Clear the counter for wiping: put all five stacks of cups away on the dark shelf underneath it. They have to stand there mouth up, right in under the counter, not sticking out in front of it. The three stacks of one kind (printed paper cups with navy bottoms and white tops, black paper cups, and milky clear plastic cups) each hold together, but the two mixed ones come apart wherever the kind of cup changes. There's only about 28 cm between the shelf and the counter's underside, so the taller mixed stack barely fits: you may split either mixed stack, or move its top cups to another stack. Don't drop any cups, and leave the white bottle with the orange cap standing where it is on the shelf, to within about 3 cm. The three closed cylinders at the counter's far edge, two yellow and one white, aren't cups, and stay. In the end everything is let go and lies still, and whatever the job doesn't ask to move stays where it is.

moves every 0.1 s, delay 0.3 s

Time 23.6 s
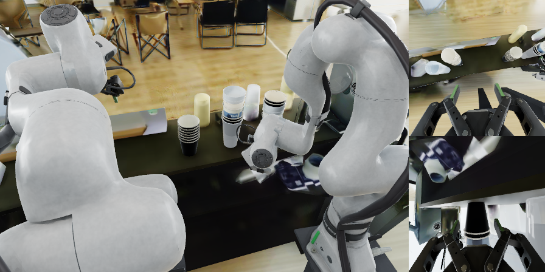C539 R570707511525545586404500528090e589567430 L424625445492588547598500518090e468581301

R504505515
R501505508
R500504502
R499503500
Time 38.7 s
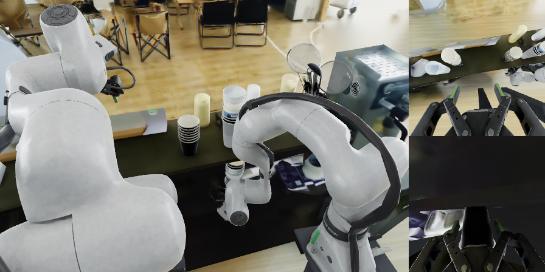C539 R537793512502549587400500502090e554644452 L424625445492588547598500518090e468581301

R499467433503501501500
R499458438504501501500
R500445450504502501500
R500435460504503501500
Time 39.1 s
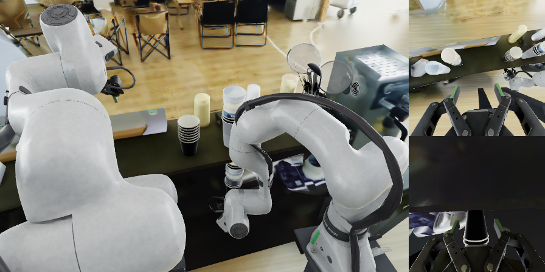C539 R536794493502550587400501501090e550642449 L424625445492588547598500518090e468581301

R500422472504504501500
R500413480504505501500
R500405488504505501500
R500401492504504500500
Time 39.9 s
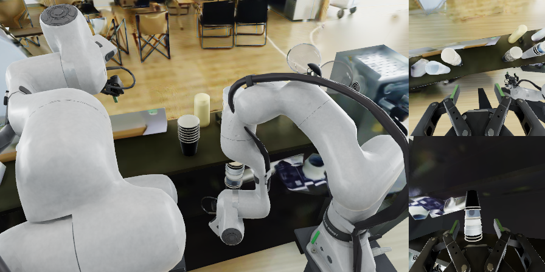C539 R529762476506549587400500508090e546614441 L424625445492588547598500518090e468581301

R505405492501504499500
R505406492501504499500
R505409492501504499500
R505412492501504499500
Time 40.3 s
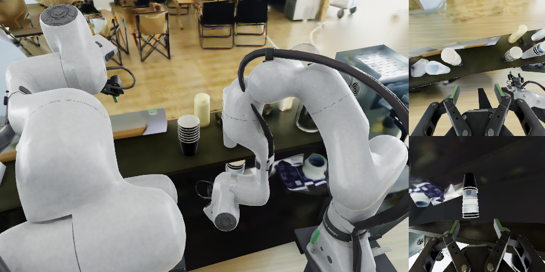C539 R525738475509547588401500511090e552593434 L424625445492588547598500518090e468581301

R507422496501504500500
R509432499501503500500
R514447508
R517459515
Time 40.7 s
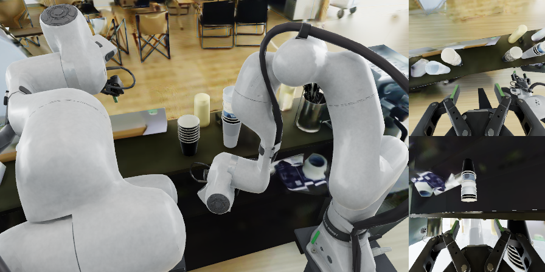C539 R521716474512547587401500514090e562576424 L424625445492588547598500518090e468581301

R520473528
R521483538
R520490544
R518494546
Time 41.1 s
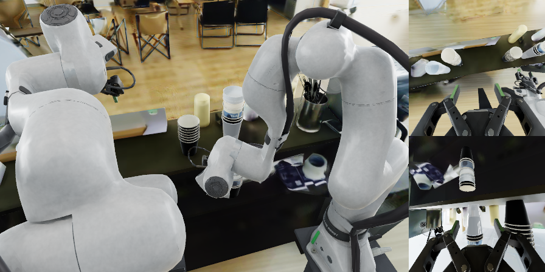C539 R522704478513547587401500515090e570568418 L424625445492588547598500518090e468581301

R513495537
R509496528
R505498514
R502499505
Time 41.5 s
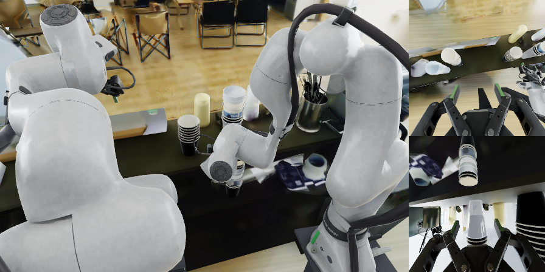C539 R527702492514547587401500516090e573567420 L424625445492588547598500518090e468581301

hold
hold
hold
R503500508
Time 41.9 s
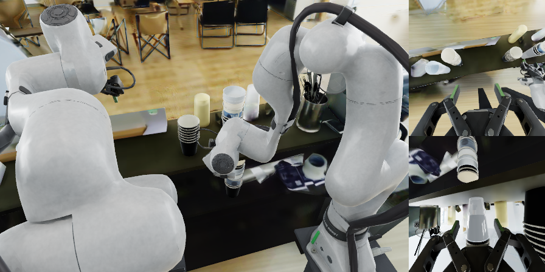C539 R528701496514547587401500516090e574567421 L424625445492588547598500518090e468581301

R504500517
R505500529
R506500537
R507501539
R507503538
R506503532
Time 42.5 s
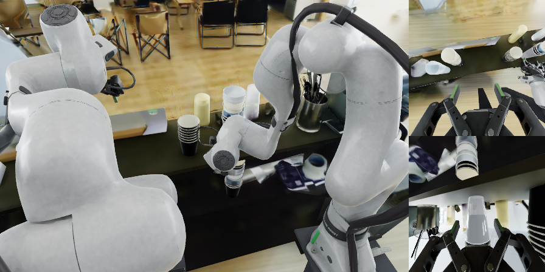C539 R529701502514546588401500515090e575568423 L424625445492588547598500518090e468581301

R504503527
R502503516
R500502508
R499502502
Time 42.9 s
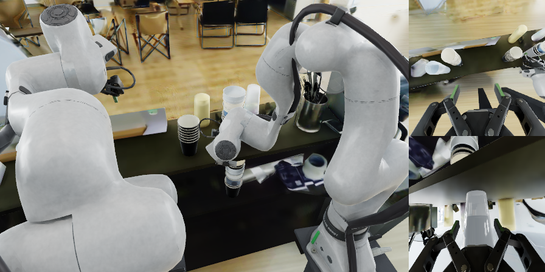C539 R531701513514546587401500516090e576569427 L424625445492588547598500518090e468581301

hold
hold
hold
hold
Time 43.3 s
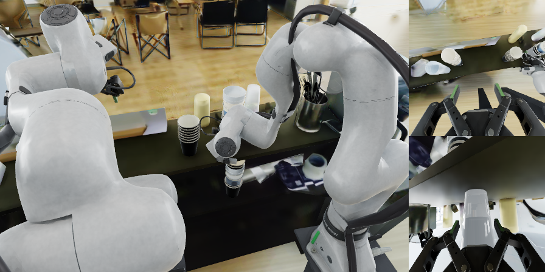C539 R531701515514547587401500516090e576570428 L424625445492588547598500518090e468581301

R500500500500501500460
R500500500500501500460
R500500500500501500460
R501500500500501500460
R501501499499501500460
R501501499499501500460
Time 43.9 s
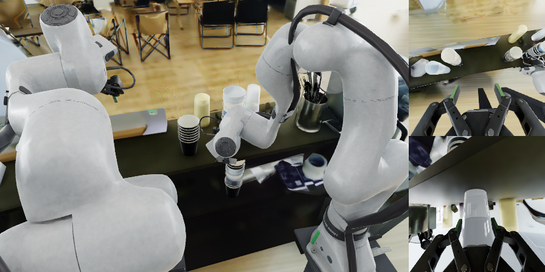C539 R530701515514547587401500516071e576570428 L424625445492588547598500518090e468581301

R501501499499501500460
hold
hold
hold
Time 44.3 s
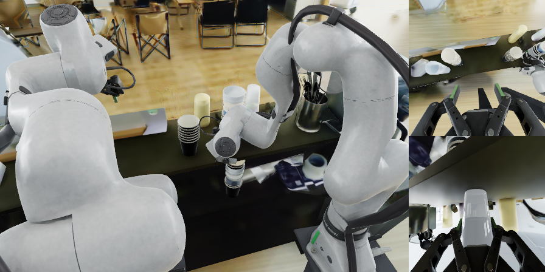C539 R530701515514547587401500516071e576570428 L424625445492588547598500518090e468581301

hold
R501493497
R501485494
R499477486
R498470478
R496469465
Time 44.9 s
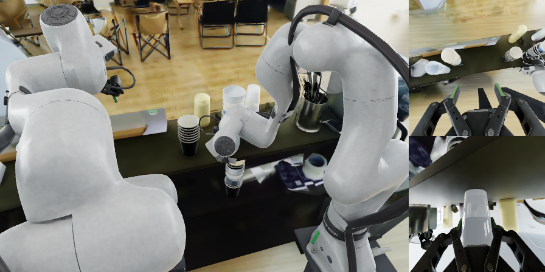C539 R530701515515548587401500517071e576570427 L424625445492588547598500518090e468581301

R495472453503499500490
R494477439503499499490
R495479430504499499490
R497479426506499499490
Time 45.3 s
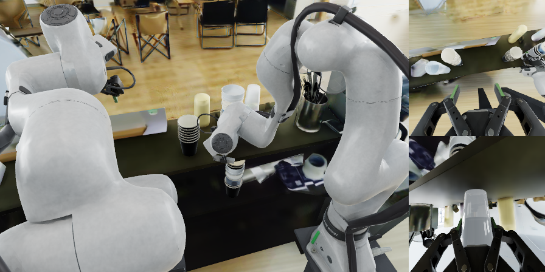C539 R528698508515550585402500517071e577567423 L424625445492588547598500518090e468581301

R498479425507500499490
R500481433507500500490
R501484442507501500490
R502494457507500501490
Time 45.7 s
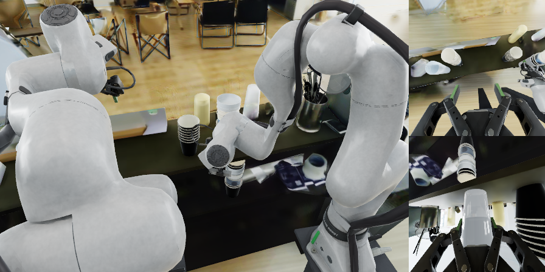C539 R523698486514552584401502516071e576564415 L424625445492588547598500518090e468581301

R502503468507499501490
R502520480507497501490
R501535487506496501490
R497553493506494501490
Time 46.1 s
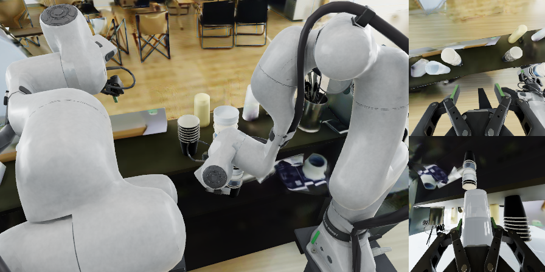C539 R521699470513552585401502514071e573564410 L424625445492588547598500518090e468581301

R494565497505493501490
R490573499505492502490
R487577500505492502490
R485578500505492503490
